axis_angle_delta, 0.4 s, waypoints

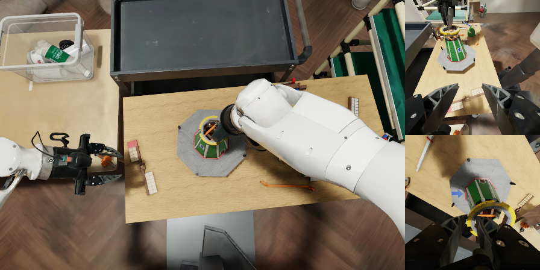R 505 -45 211, 20 20 -96, -66 75 1, 14. L 388 252 224, -2 -70 -71, -100 2 0, 45. Camera 308 22 861, 24 -1 -97, -4 -100 0

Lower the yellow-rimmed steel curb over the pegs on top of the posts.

right position: 0.1 0.2 -0.6; rotation: -1.00 0.05 0.07 0.5; gripper: 0.0
left position: 0.0 0.0 0.0; rotation: -0.15 0.53 -0.83 0.1; gripper: 4.5
